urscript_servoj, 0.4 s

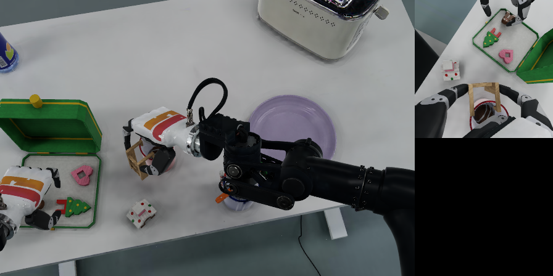R joints 76 -9 7 71 -60 4 -19, 447 94 152, -18 58 -79, 88 45 13, 40, tips -8 101 205, -9 163 210, -16 119 145, -37 124 145, -55 128 144. L joints -39 58 -29 -101 97 -11 18, 409 265 95, -3 -19 -98, 98 -18 0, 48, tips -16 110 186, -12 185 187, 1 134 131, 21 141 129, 39 150 128. Camera 148 9 948, 37 -7 -93, -18 -98 0
servoj([1.3223, -0.1508, 0.1147, 1.2380, -1.0504, 0.0629, -0.3386]) # right
rq_move(159) # right
set_thumb([-0.008, 0.101, 0.205]) # right
set_index([-0.009, 0.163, 0.210]) # right
set_middle([-0.016, 0.119, 0.145]) # right
set_ring([-0.037, 0.124, 0.145]) # right
set_little([-0.055, 0.128, 0.144]) # right
servoj([-0.6733, 1.0119, -0.5038, -1.7712, 1.6922, -0.1835, 0.3179]) # left
rq_move(125) # left
set_thumb([-0.016, 0.110, 0.186]) # left
set_index([-0.012, 0.185, 0.187]) # left
set_middle([0.001, 0.134, 0.131]) # left
set_ring([0.021, 0.141, 0.129]) # left
set_little([0.039, 0.150, 0.128]) # left

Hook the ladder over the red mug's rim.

servoj([1.3109, -0.1101, 0.0876, 1.2199, -1.1210, -0.0036, -0.3644]) # right
rq_move(255) # right
set_thumb([-0.008, 0.100, 0.205]) # right
servoj([-0.6704, 1.0165, -0.5046, -1.7620, 1.6928, -0.1772, 0.2922]) # left
rq_move(132) # left
set_index([-0.012, 0.186, 0.187]) # left
